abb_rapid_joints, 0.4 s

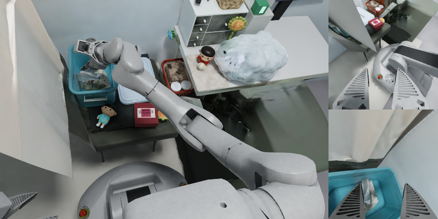R joints -12 0 -42 -82 -41 -52 49, 701 105 204, 61 36 -71, 79 -35 50, 110. L joints 155 22 -91 -162 -48 26 -56, 140 264 293, 26 -47 -84, -80 -59 8, 78. Camera 37 58 982, 41 -23 -88, -25 -96 14
T_ROB_R: MoveAbsJ [-12.3,0.1,-42.2,-82.5,-40.8,-52.1,49.0], vmax, fine, tool0;
T_ROB_R: g_MoveTo 110.4;
T_ROB_L: MoveAbsJ [155.3,22.3,-91.1,-162.0,-47.6,25.7,-55.9], vmax, fine, tool0;
T_ROB_L: g_MoveTo 77.7;

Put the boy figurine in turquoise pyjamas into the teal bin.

T_ROB_R: MoveAbsJ [-21.4,1.7,-36.9,-92.3,-40.1,-57.9,45.0], vmax, fine, tool0;
T_ROB_R: g_MoveTo 111.9;
T_ROB_L: MoveAbsJ [155.1,23.7,-87.6,-161.7,-47.4,27.2,-54.8], vmax, fine, tool0;
T_ROB_L: g_MoveTo 71.8;
